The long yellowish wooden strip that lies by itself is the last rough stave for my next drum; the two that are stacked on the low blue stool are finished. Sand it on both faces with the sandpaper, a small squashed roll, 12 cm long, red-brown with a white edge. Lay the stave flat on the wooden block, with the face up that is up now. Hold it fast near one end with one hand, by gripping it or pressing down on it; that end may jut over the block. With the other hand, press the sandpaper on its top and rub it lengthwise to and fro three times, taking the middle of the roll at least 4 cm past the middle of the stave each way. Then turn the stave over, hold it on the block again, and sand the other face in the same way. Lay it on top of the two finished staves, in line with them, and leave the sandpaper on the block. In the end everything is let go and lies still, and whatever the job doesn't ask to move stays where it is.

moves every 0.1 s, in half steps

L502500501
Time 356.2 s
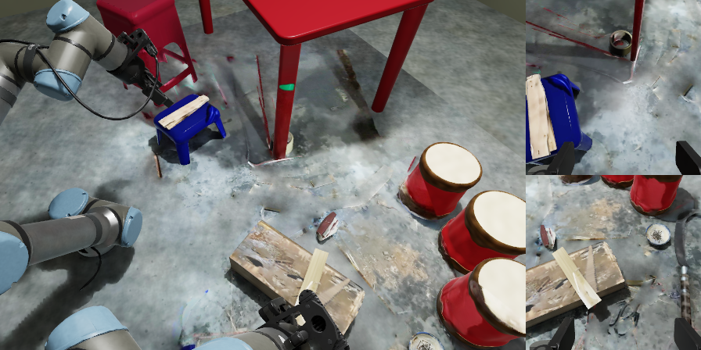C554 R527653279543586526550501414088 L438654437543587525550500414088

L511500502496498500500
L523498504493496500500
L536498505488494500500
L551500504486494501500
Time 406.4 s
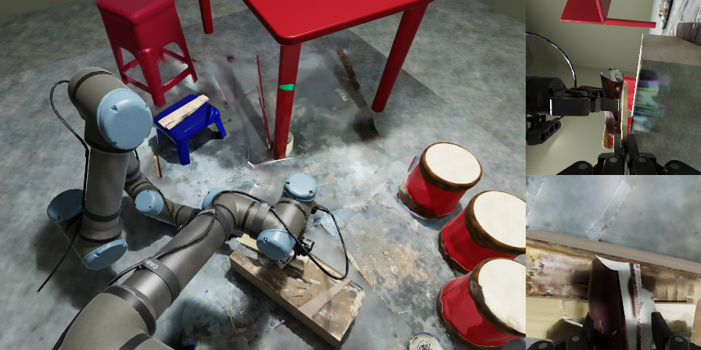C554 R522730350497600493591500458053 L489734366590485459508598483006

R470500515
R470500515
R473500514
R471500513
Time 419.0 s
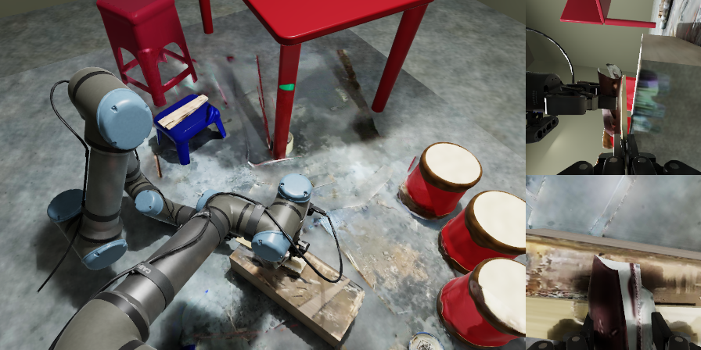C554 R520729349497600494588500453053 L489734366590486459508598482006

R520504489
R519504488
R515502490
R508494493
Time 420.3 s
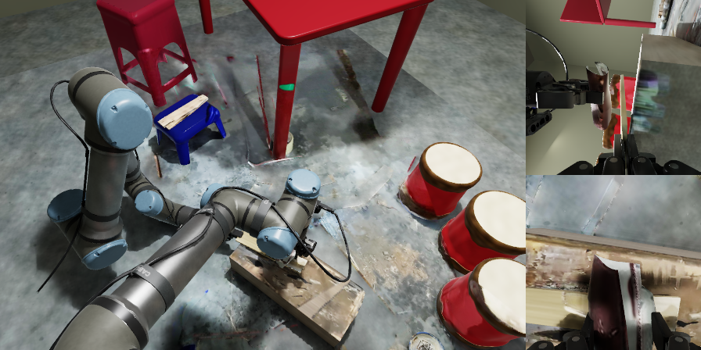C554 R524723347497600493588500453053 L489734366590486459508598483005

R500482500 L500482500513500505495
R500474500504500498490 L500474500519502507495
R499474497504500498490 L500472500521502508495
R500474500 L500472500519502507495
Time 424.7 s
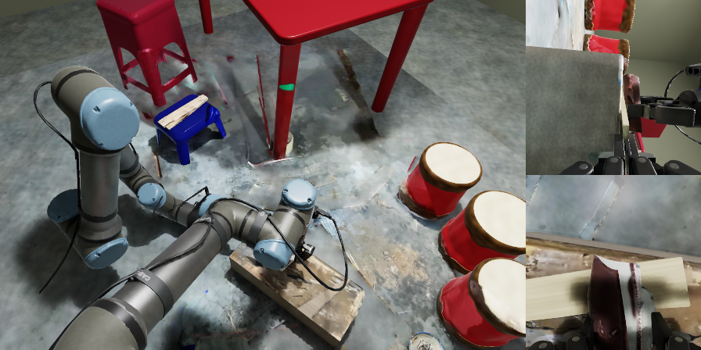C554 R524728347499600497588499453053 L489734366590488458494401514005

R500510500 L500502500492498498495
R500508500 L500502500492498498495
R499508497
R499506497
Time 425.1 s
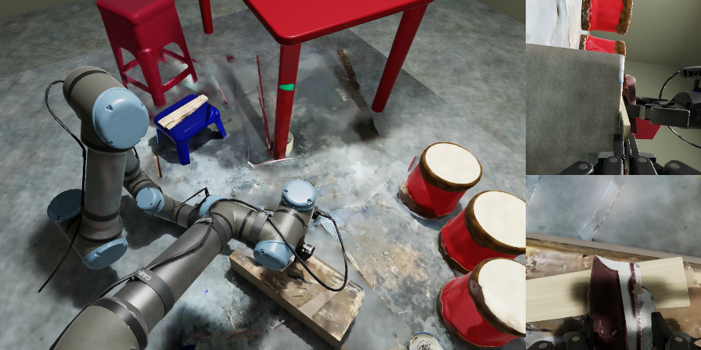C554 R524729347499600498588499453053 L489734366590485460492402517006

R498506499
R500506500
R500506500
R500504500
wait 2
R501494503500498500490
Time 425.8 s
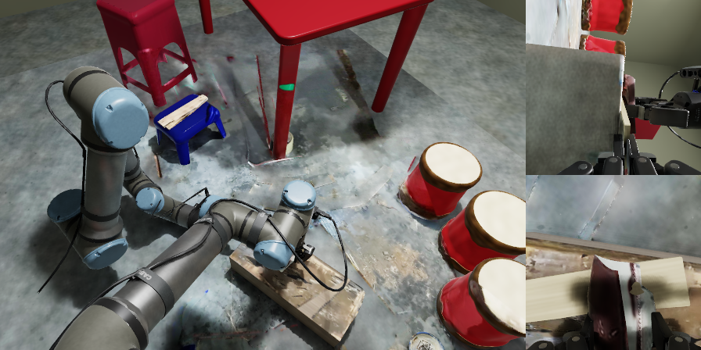C554 R524729347499600497588499453053 L489734366590485460492402517006

R503484506500494500490
R508486518500488500490
R513492526500484500490
R514500531500482500490
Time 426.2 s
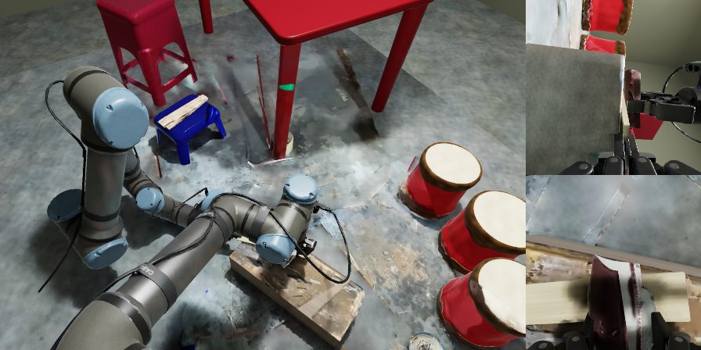C554 R525727350499600497591499459053 L489734366590485460492402517005

R511500525500484500490
R508510518500488500490
R505520512499492502490
R493518512
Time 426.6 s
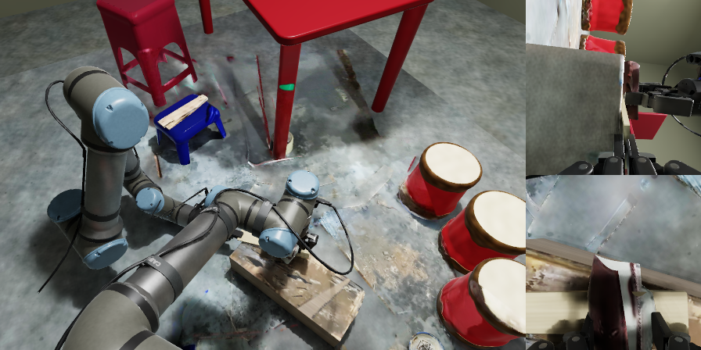C554 R526729354499600497594500465053 L489733366590485460492402517006

R480510511
R470504512 L499504502
R468502511 L499506502
R468502511 L499504502
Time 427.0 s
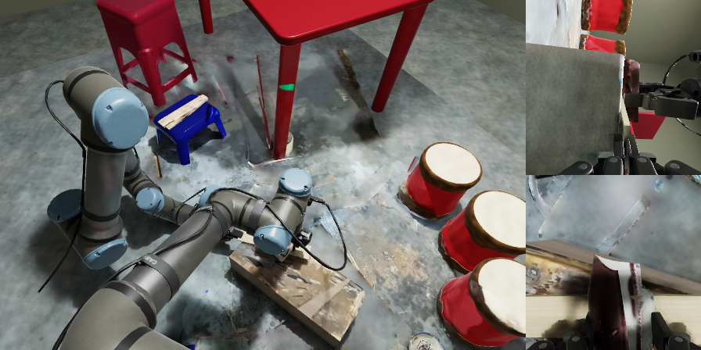C554 R522730356499600497594500466053 L489734365590485460492402517006

R472504509
R472504509
R471502511 L499506502
R468500511 L499506502
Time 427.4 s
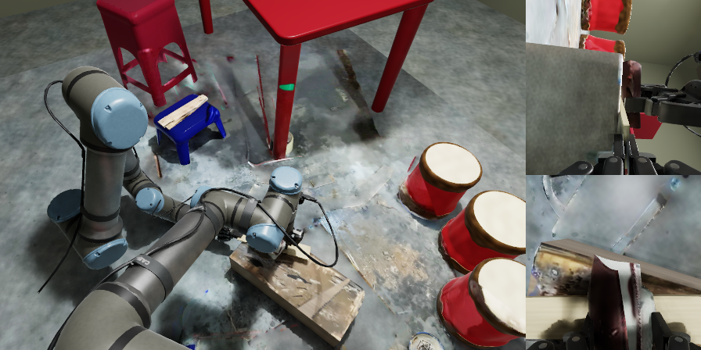C554 R517730358499600497594500466053 L489733365590485460492402517006

R468500511 L499504502
R466504510
R472504509 L501504503
R473502510 L501504503
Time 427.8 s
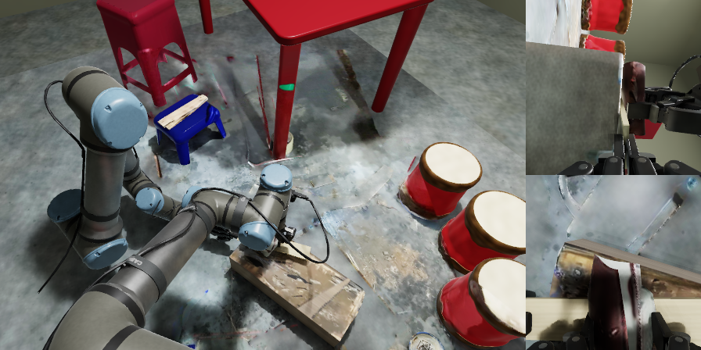C554 R511731360499600497594500466053 L489733365590485459492402517006

R471502511 L501504503
R466502510 L502506504
R468502511 L504506505
R466504510 L504502505
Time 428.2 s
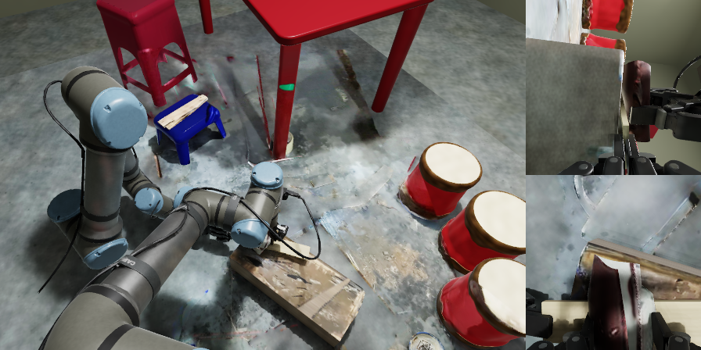C554 R506731362499600497594500466053 L489734365590486459492402517006

R473502510 L505504507
R493502500 L505502507
R517498494 L508504510
R529500487 L504500505
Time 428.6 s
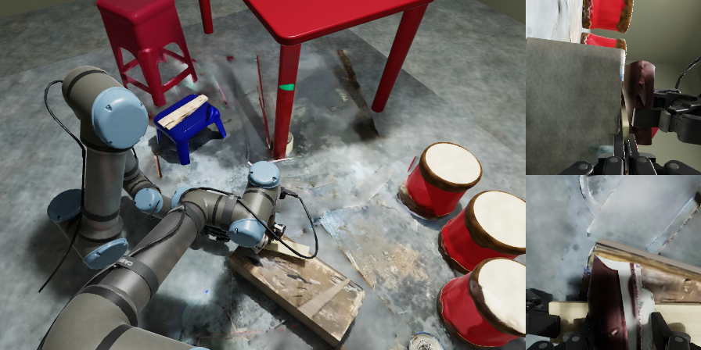C554 R505731362499600497594500466053 L488734365590486459492402517005

R532500489 L507502508
R532500489 L507502508
R529500489
R529500489 L502502504
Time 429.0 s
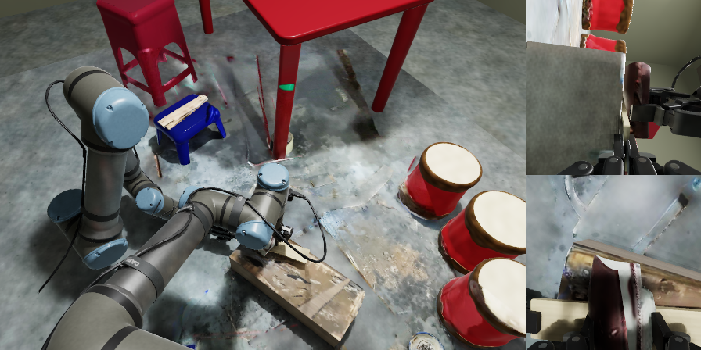C554 R510730360499600497594500466053 L489734365590486459492402517006

R530500488
R532500489 L504504505
R533500487
R532500489 L504504505
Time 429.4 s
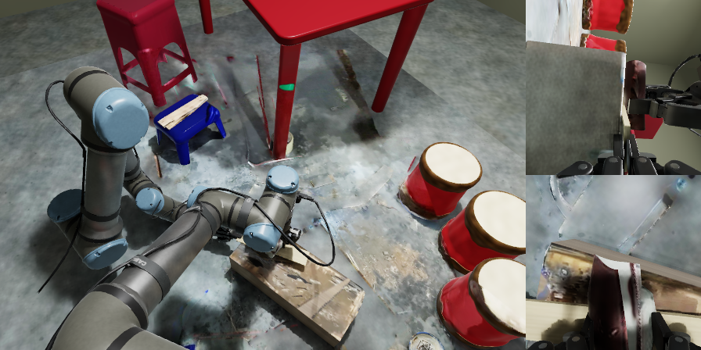C554 R516730358499600497594500466053 L489733365590486459492402517006

R529500489 L501500505
R528500491 L505506507
R532502489 L501500503
R533500487 L503504506
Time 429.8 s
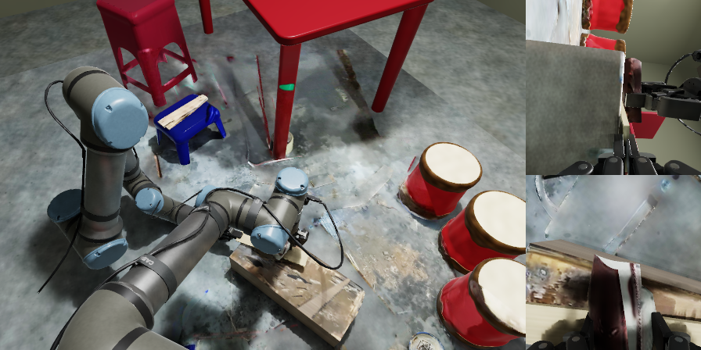C554 R521730356499600497594500466053 L489733365590486459492402517006

R533500487 L503502506
R532500489 L505504507
R529502489 L501502505
R506502497 L505504507
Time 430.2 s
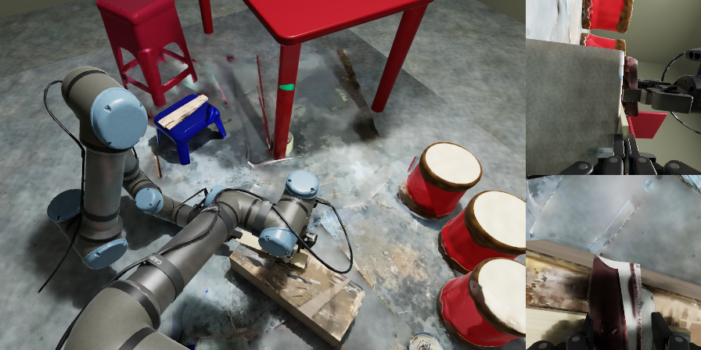C554 R526729354499600497594500466053 L489733365590486459492402517006

R485502505 L505504507
R471504511 L506504510
R468502511 L503502506
R468502511 L506504510
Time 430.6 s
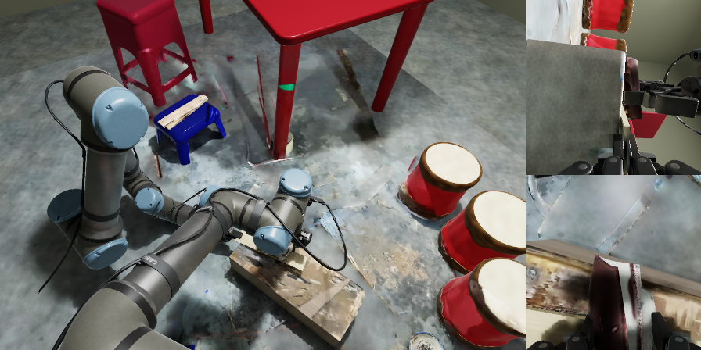C554 R522730356499600497594500466053 L489734365590486459492402517006

R471502511 L503502506
R471502511 L507502508
R471502511 L505502507
R468500511 L507502508
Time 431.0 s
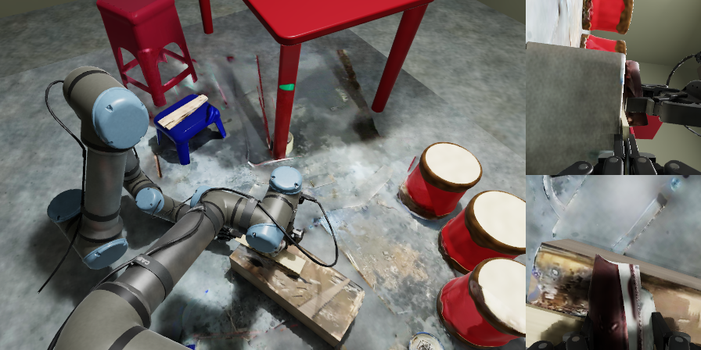C554 R516730358499600497594500466053 L489734365590486459492402518006

R469502510
R468500511 L506502506
R473500510
R472500512
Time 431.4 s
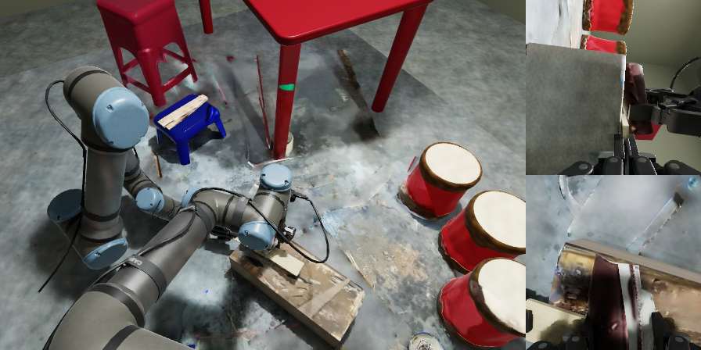C554 R511731360499600497594500466053 L489734366590486460492402518006

R472502509
R468502511
R469500510
R470500512
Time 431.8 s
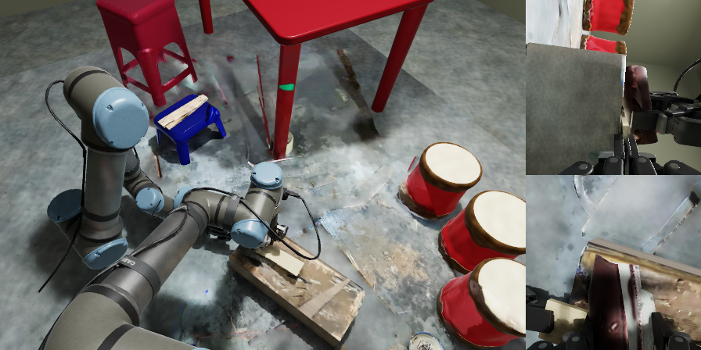C554 R505731361499600497594500466053 L489734366590486460492402518006

R473500510
R496500502
R517498494
R532498489
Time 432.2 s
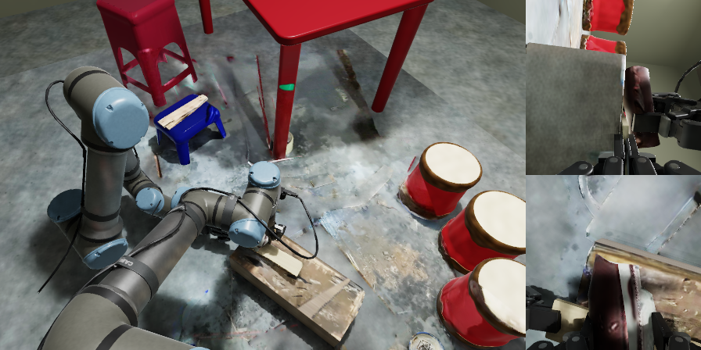C554 R505731362499600497594500466053 L489734366590486460492402518006

R531498490
R531498490
R528498491
R528500491
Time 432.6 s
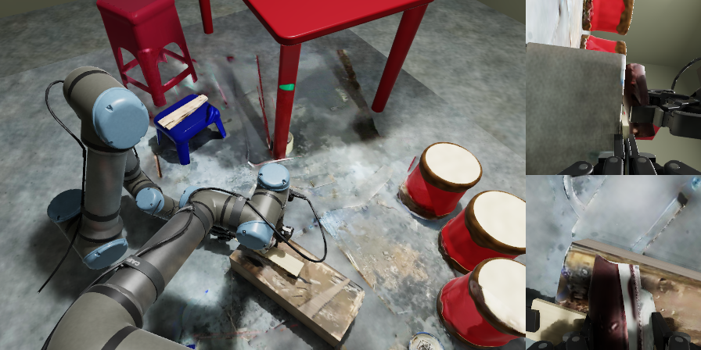C554 R510730360499600497594500466053 L489734365590486460492402518006

R529500489
R532500489
R532498489
R531500490
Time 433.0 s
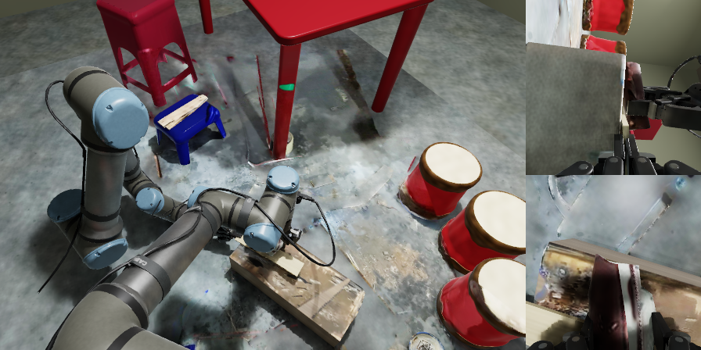C554 R516730358499600497594500466053 L489734365590486460492402518005

R528500491
R528500491
R529498489
R532498489
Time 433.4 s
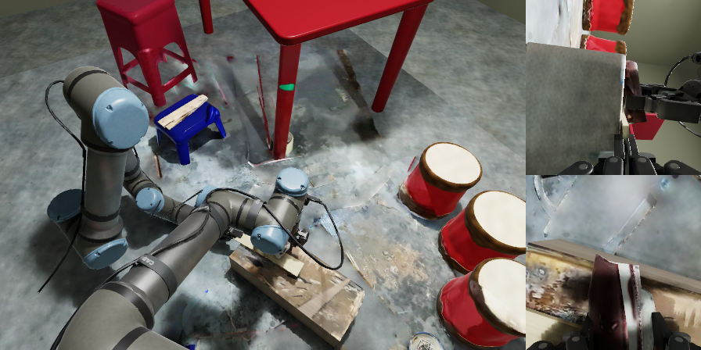C554 R521730356499600497594500466053 L489734365590486460492402518005

R532500489
R532500489
R528500491
R505500499
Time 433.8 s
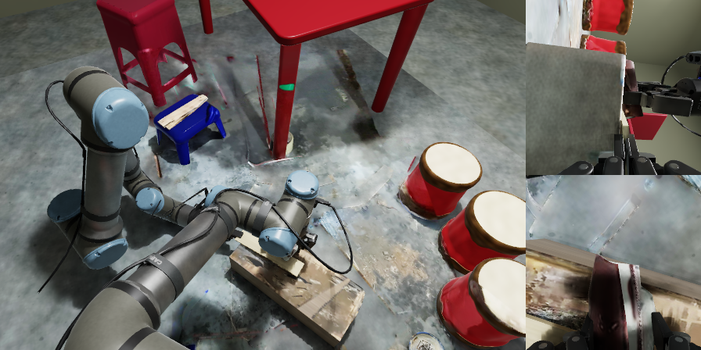C554 R526730354499600497594500466053 L489734365590486460492402518005

R484502507
R471502511
R471500511
R470500512
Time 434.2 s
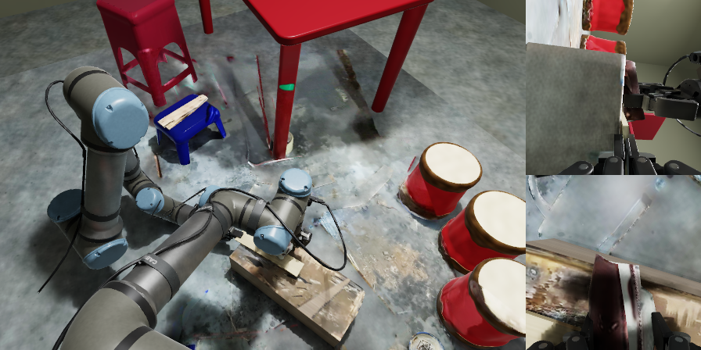C554 R522730356499600497594500466053 L489734365590486460492402518005

R471500511
R472502512
R472500509
R471502511
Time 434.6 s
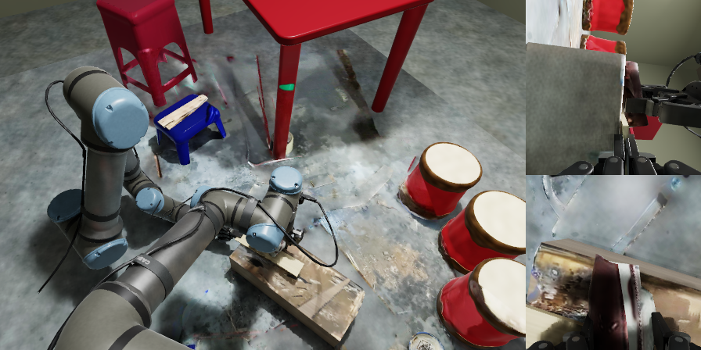C554 R516730358499600497594500466053 L489734365590486460492402518005

R468500511
R470502512
R472500512
R473500510
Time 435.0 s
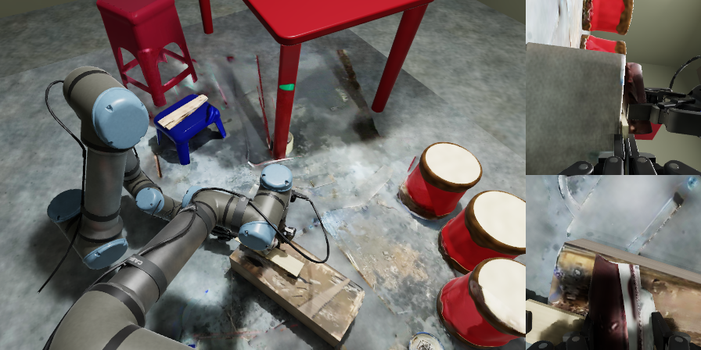C554 R511731360499600497594500466053 L489734365590486460492402518005

R471500511
R469500510
R468500511
R470500512
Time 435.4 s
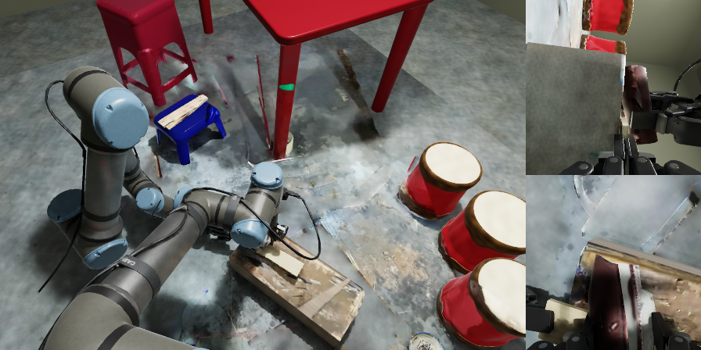C554 R506731361499600497594500466053 L489734365590486460492402518005

R472500512
R496500502
R516498493
R532498489
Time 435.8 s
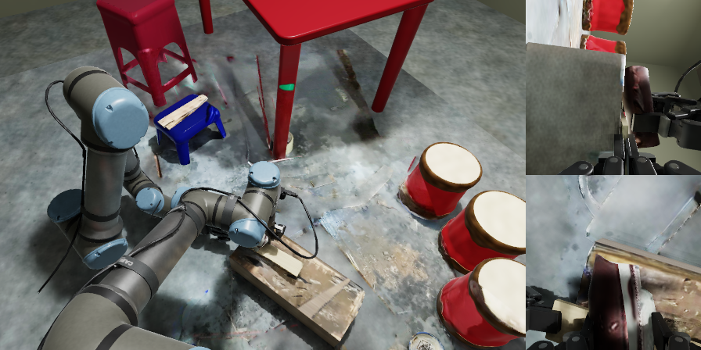C554 R504731362499600497594500466053 L489734365590486460492402518005

R531498490
R532498489
R527498490
R528500491
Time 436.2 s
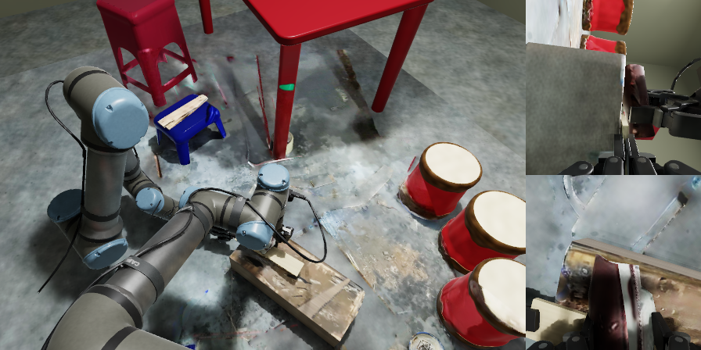C554 R510730360499600497594500466053 L489734365590486460492402518005

R530500492
R534500490
R532498489
R532498489
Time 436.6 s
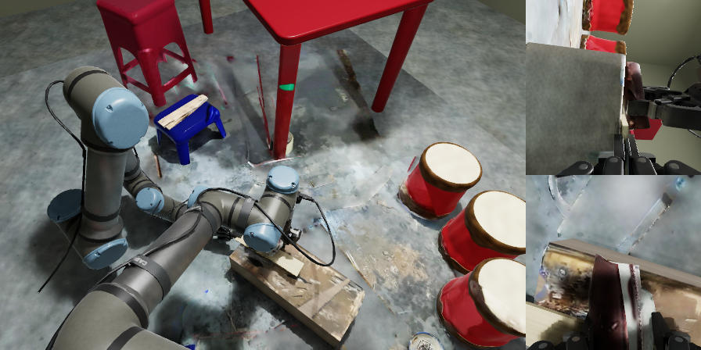C554 R516730358499600497594500466053 L489734365590486460492402518005

R528498491
R527500490
R526500492
R526500492
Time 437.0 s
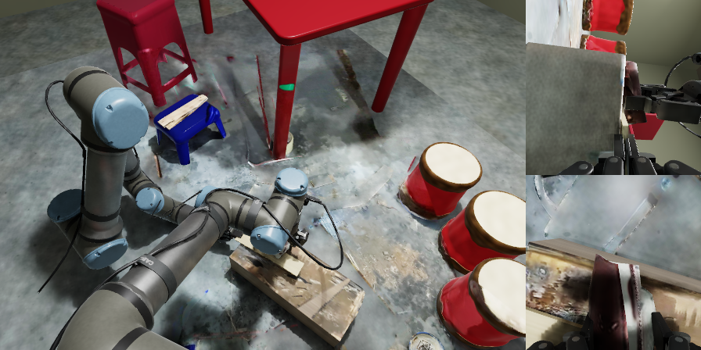C554 R521730356499600497594500466053 L489734365590486460492402518005

R523500493
R521500492
R520500493
R517500494
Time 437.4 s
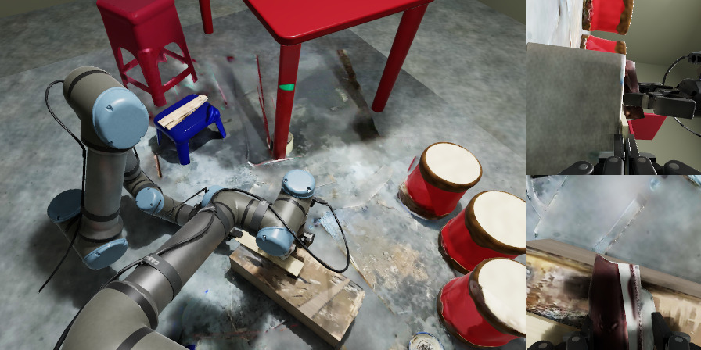C554 R524730355499600497594500466053 L489734365590486460492402518005

R515500495
R514500496
R513500498
R508490498
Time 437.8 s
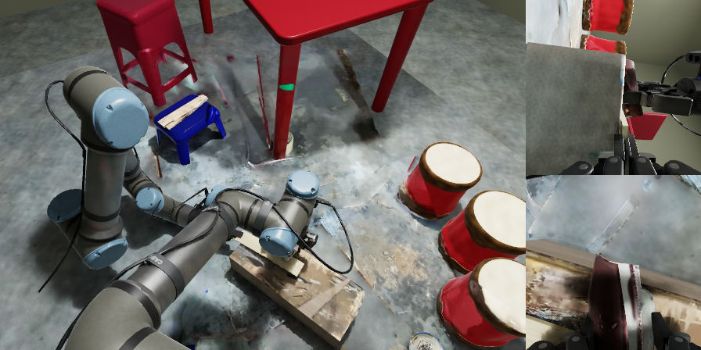C554 R526729354499600497594500466053 L489734365590486460492402518005

R504480498
R501474498
R502472501
R502482501
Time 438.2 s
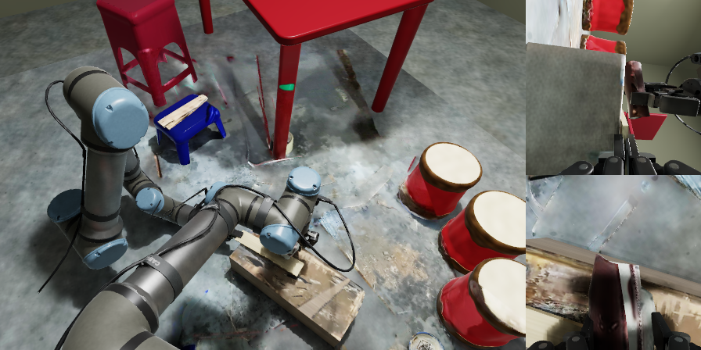C554 R527726354499600497594500466053 L489734365590486460492402518005

R502490501
hold
hold
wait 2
R498500492501504498490 L500500500505496503495
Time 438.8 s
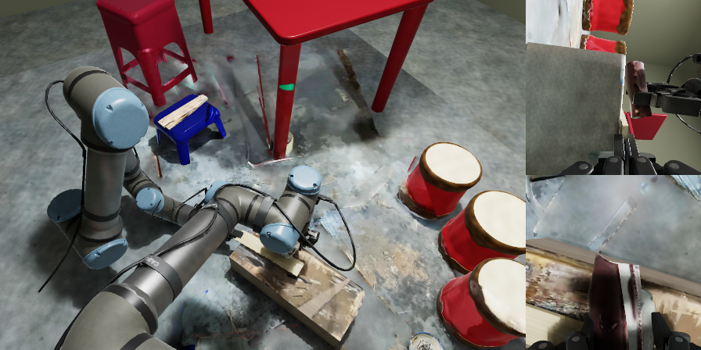C554 R527725354499600497594500466053 L489734366591486460493402518005

R496502486503508499490 L501500503509492505495
R492504482503512499490 L502500501513490505495
R495502488503508499490 L502500501508492502495
R496506491501506498490 L502498501510490503495
